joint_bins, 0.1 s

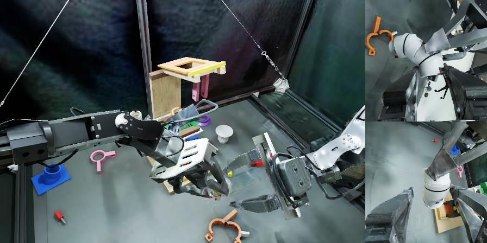R joints 18 -4 31 -74 37 55, -19 -8 213, 35 79 -50, 83 -1 56, 52. L joints 13 -4 22 -49 42 -5, -18 20 225, -39 -66 -64, -53 -41 74, 35. Camera -225 189 633, 67 -32 -67, -42 -91 1

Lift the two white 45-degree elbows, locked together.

128 128 128 128 128 128 193 128 128 128 128 128 128 0
